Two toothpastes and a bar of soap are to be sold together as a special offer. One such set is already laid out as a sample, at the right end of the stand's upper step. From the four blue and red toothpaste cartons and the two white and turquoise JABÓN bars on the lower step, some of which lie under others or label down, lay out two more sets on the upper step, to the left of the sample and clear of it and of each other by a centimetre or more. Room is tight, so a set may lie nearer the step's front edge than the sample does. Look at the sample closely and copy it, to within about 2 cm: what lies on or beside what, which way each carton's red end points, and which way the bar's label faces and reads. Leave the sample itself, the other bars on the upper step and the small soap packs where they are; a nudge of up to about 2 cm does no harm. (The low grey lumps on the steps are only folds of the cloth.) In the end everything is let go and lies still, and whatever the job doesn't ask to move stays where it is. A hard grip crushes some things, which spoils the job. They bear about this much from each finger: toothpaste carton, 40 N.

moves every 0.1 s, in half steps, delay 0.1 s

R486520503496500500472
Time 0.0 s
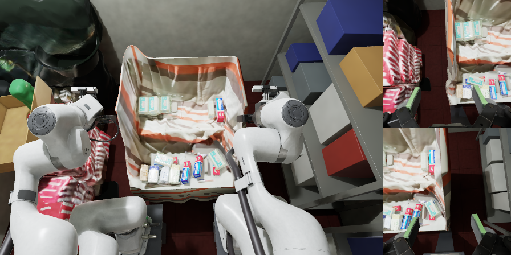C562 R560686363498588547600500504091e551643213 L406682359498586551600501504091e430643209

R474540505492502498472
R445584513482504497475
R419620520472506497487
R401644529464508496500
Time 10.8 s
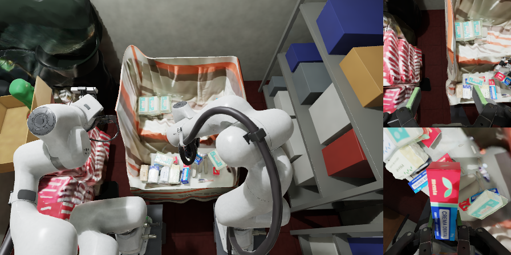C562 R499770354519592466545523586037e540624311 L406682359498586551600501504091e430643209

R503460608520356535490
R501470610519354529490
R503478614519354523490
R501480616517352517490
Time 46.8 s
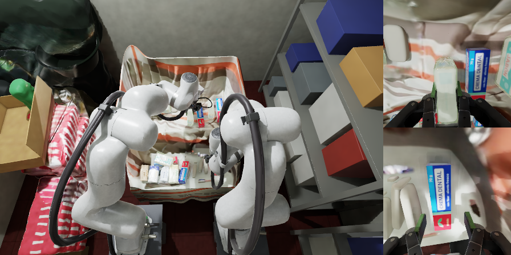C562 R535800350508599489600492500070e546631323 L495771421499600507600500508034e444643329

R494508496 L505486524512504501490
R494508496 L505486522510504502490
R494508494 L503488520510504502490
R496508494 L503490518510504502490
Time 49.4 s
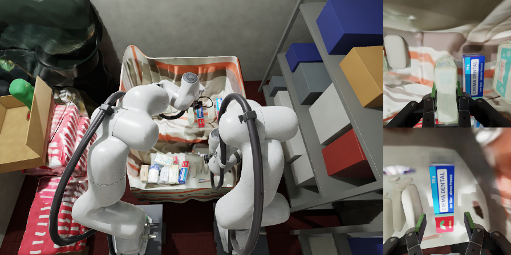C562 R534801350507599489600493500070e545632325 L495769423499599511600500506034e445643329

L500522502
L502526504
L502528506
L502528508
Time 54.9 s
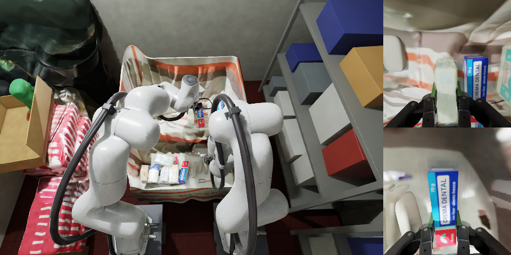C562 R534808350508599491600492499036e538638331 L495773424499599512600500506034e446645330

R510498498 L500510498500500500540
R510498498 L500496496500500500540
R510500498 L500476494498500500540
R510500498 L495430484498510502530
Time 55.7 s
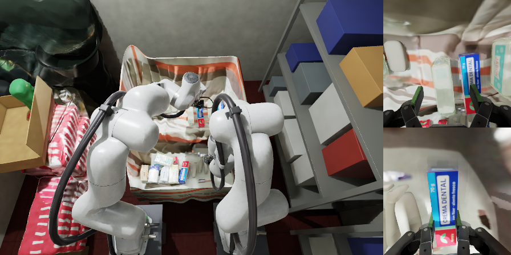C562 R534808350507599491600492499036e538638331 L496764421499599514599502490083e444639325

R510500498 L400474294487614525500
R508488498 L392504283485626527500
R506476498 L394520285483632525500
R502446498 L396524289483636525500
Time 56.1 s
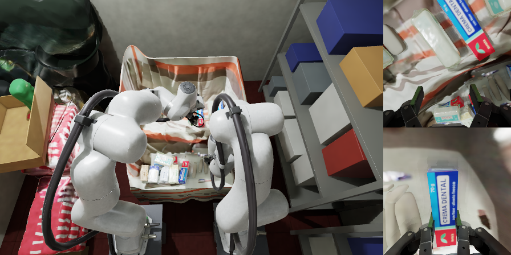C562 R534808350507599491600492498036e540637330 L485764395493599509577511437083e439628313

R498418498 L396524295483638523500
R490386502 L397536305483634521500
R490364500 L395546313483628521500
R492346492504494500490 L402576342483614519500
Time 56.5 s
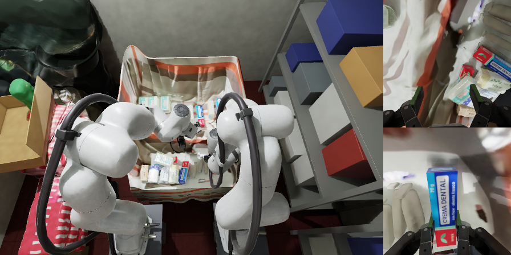C562 R533801352508599489600492497036e544633325 L475771372489599506528509404083e436623305

R495338486504494500490 L414602372483604515500
R495328484504492500490 L434600419486574511500
R497320484504492498490 L456594454488550505500
R476316505504490500490 L475564479490526502500
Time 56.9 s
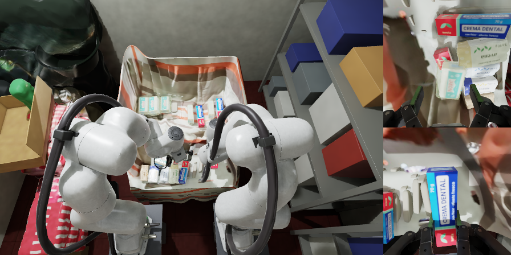C562 R529779353505599487600494497036e546620301 L464786354484599506477502403083e435624307

R455314528506490502490 L490536490494512502500
R419346566506490504490 L496512500498506502500
R388380597504490508490 L498498502
R368428620500492510490 L494492502
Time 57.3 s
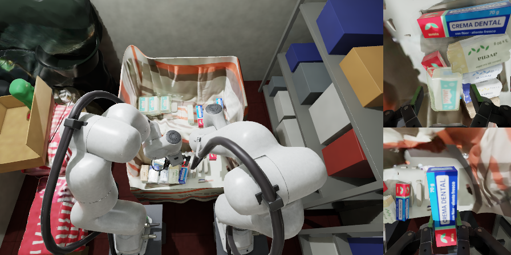C562 R523758360507599490600493500036e542615282 L463792353484599504472499404083e435628314

R356466633497496512490 L492492498
R349492643492496510490 L490492498
R349506649492496508490 L492492498
R347522653492496506490 L492492498
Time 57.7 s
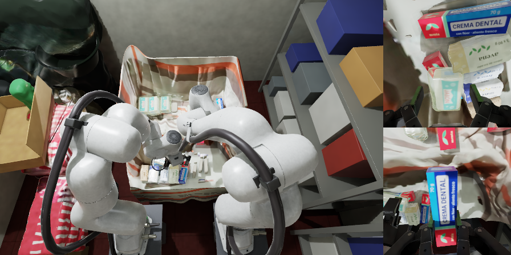C562 R503749381503600492600498503036e541618295 L463792354484599504472500404083e435628314

R347530655492498506490 L494492496
R362574637492498504490 L494494496
R380612620494500502490 L494494496
R416630582 L494496496
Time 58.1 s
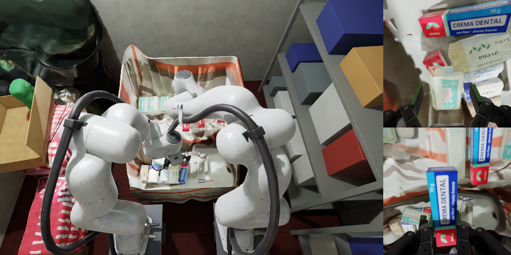C562 R485756401500600491600500503036e539629318 L463791354484599505472500404083e435628313

R442628551 L496498498
R461590532
R471550521
R475512517506498500490
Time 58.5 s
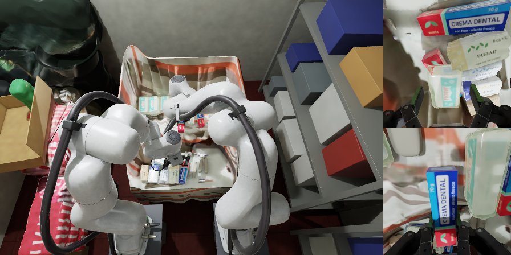C562 R481774405500599486600500503036e536640332 L462790353484599505471500404083e435627313

R477492515506496500490
R478484511506496500490
R480484507506496500490
R482488505506496500490
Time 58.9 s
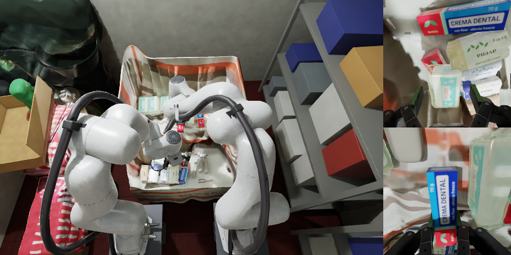C562 R480776406500599487600500503036e535643334 L462790353483599505471500404083e435627313

R484488503
R486490503
R490490502
R498492500
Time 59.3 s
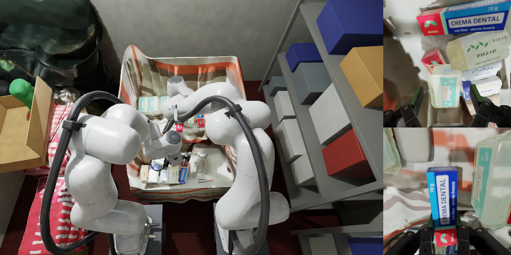C562 R478775407500599488600500504036e534642334 L462790353483599505471500404083e435627313

R504492500
R506494500
R506496498
R504500494
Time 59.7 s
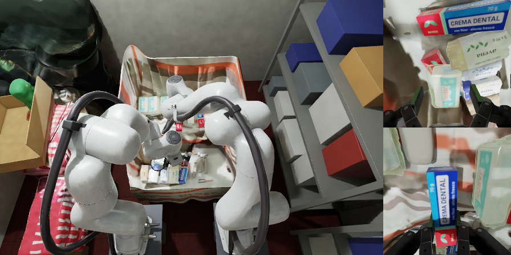C562 R478774408501599489600500504036e534642333 L462790353483599505471500404083e435627313

R502502492
R502502492
R502502494
R502500496
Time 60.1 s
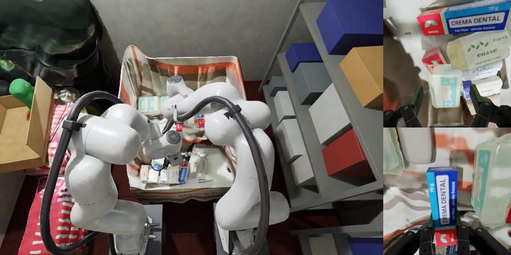C562 R478774407501599489600500504036e534642333 L462790354483598505471500404083e435627313

hold
hold
hold
hold
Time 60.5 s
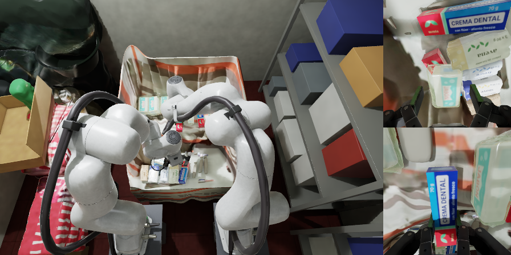C562 R478774407501599489600500504036e534642333 L462790354483598505471500404083e435627313

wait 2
R498508500
R496516498
R496518496
R496524498
R496528500
R496528504
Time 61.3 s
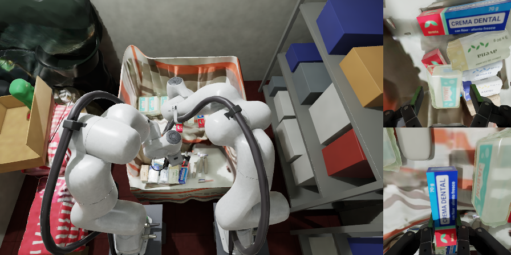C562 R478775406501599490600500504036e534642333 L462791353483599505471500404083e435627313

R494530506
R494526506
R492522506
R492518506
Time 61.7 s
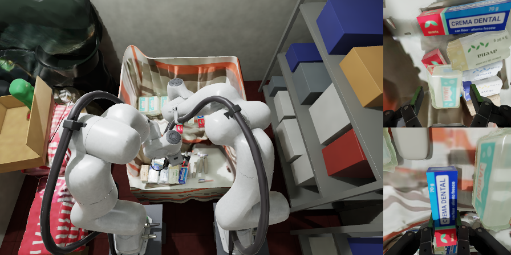C562 R479777406500599489600500504036e534642334 L462791353483599505471500404083e435627313

R492516506
R492514506
R492514506
R492514506
R492510508
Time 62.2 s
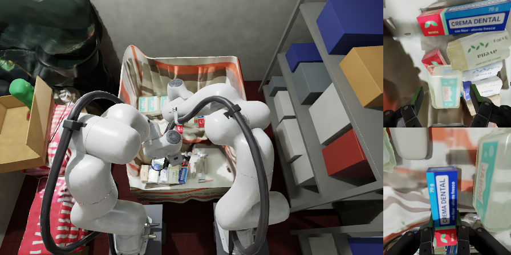C562 R478778405501599490600500504036e534643334 L462791353484599505471500404083e435627313

R492510508
R494510506
R494508506
R496508504
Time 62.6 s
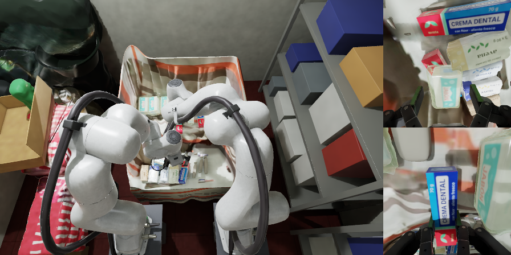C562 R478778406501599490600500504036e533643334 L462791353484599505471500404083e435627313

R498508502
R500506502
R500506500
R500506500
R500506500 L500504500
R500506500 L502508500500502498500
R500506500 L500514500
R502506500 L500520500
R502506500 L498522502
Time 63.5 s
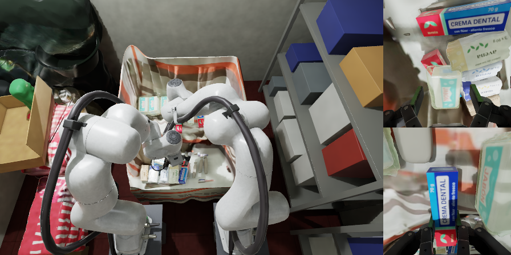C562 R477778406500599490600500504036e533643334 L462791353483599504471499404083e435628314

R502506500 L498526504
R502506500 L498526506
R502506500 L500526506
R502506500 L502526504
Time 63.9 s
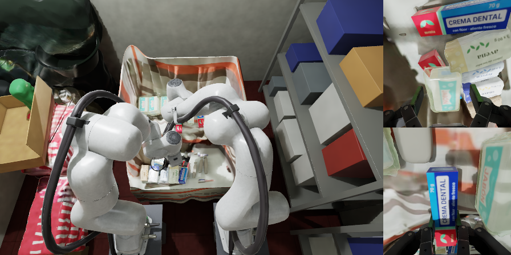C562 R477778406500599490600500504036e533643334 L461794353483598503470498405083e436629316

R502506500 L502526504
R502506500 L504526504
R502506500 L504524504
R502506500 L502524504
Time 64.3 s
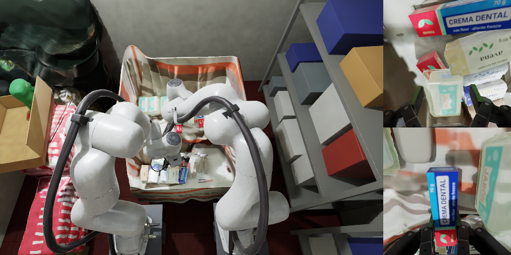C562 R477778406500599490600500504036e533643334 L461796353483598503470498405083e436631318

R502506500 L502520504
R502506500 L504516502
R502506500 L504510502
R502506500 L504508502
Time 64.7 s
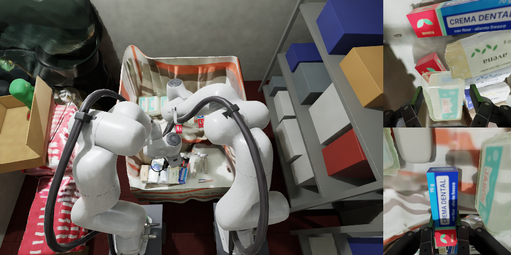C562 R477778406500599490600500504036e533643334 L461798353483598503470498405083e437633320

R502506500 L504506502
R502506500 L504504502
R502506500 L504504502
R502506500 L502504500
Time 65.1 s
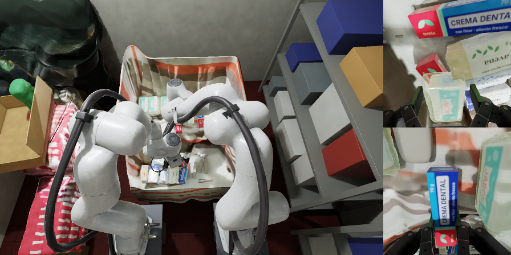C562 R477778406500599490600500504036e533643334 L461799354484599504470499405083e437633320

R502506500
R502506500
R502506500
R502506500 L500498502500500500460
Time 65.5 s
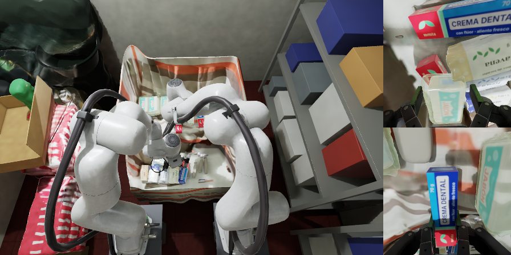C562 R477778406500599490600500504036e533643334 L461799354484599505471500404083e438633321

R502506500 L500498500500500500460
R502506500 L500498500500500500460
R502506500 L502502500498500500460
R502506500 L502500494498502500460e500506506
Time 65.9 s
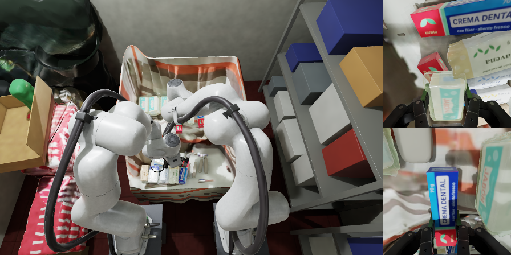C562 R477778406500599490600500504036e533643334 L461798354484599506471501404053e437633320

R502506500 L502504492498502500460
R502506500 L502502492498502500460
R502506500 L502502492498502500460
R502506500 L502502492
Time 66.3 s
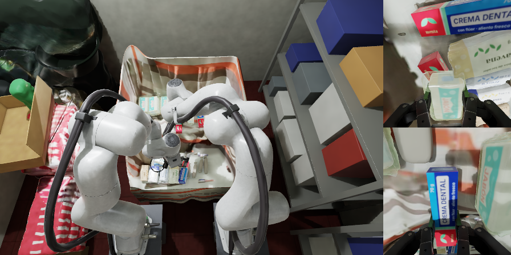C562 R477778406500599490600500504036e533643334 L461798354484599506471501404053e437632320

R502506500 L502502492
R502506500 L502502492
R502506500 L502502492
R502506500498500500514 L502502492
R502506500498500500510 L502502492
R502490500498500500510 L502490492
R502472500 L502480494
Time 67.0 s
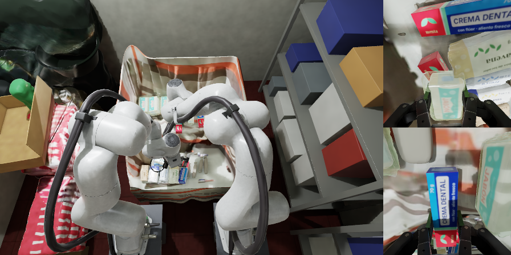C562 R477779407500599490600500504046e533644335 L461798354484599506471501404053e437632319

R502434500 L500428494
R502402496 L498378496
R505366488496500504500 L486332501
R507342480494498510500 L466302504500504506490
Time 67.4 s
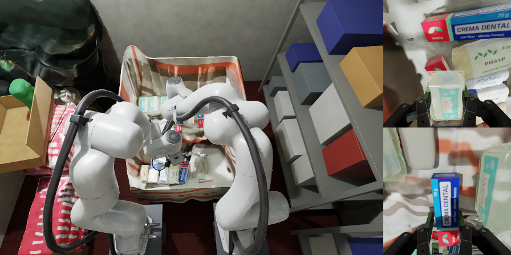C562 R476773410500600491600500503045e534642333 L466789356488599503472500404053e435627311

R511326471491496524500 L449294512502480498490
R516322467490494537500 L443298519504454490490
R528326459488494553500 L444318535499418474490
R538334450489492563500 L450336548494392462490
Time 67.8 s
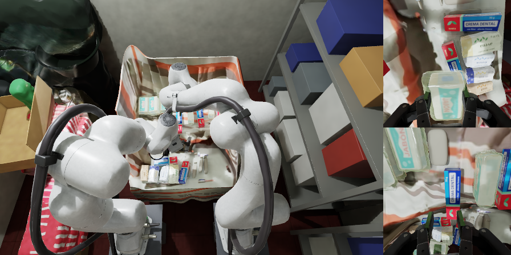C562 R474750412483598489598518503045e540634325 L463762363493600503494503400053e433617287

R551344440489492571500 L459366560484378455490
R559350431491490572500 L469388572476370449490
R558358423493490572500 L486404579463366448490
R554362419497492570500 L500412582456366448490
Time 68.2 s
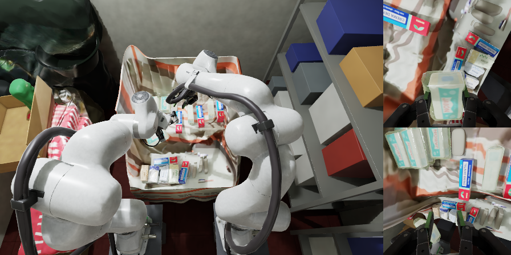C562 R481729409448584483585553503045e548626315 L455743374516599500556491417053e430615277

R540376416499492562500 L520414587444368449490
R528388417501494556500 L534414592436370449490
R498416424502494542500 L561410595426374449490
R477440431504496532500 L581404598420378450490
